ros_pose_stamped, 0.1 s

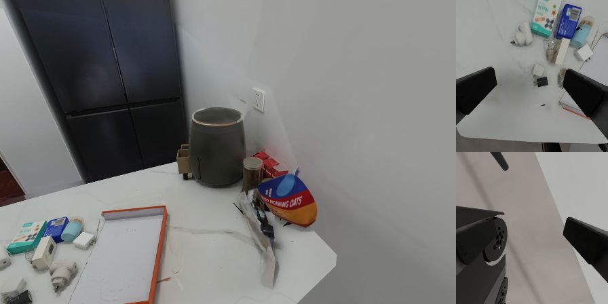R 259 -404 -429, 23 3 -97, 6 -100 -2, 86. L 450 604 199, 15 9 -99, 50 -86 0, 86. Base. Head 0 32. Camera 143 -1 626, 85 0 -52, 0 -100 0
right_pose: {position: {x: 0.2592, y: -0.4044, z: -0.4292}, orientation: {x: -0.993, y: -0.029, z: -0.117, w: 0.012}}
right_gripper: {position: 0.0860}
left_pose: {position: {x: 0.4499, y: 0.6036, z: 0.1988}, orientation: {x: -0.962, y: -0.259, z: -0.082, w: 0.023}}
left_gripper: {position: 0.0860}
base: {forward: 0.0000, left: 0.0000, turn_left: 0.000}
head: {pan: 0.000, tilt: 0.556}

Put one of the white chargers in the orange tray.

right_pose: {position: {x: 0.2595, y: -0.4046, z: -0.4293}, orientation: {x: -0.993, y: -0.029, z: -0.117, w: 0.012}}
left_pose: {position: {x: 0.4499, y: 0.6038, z: 0.1987}, orientation: {x: -0.962, y: -0.258, z: -0.083, w: 0.023}}
base: {forward: 0.0099, left: -0.0011, turn_left: -0.009}
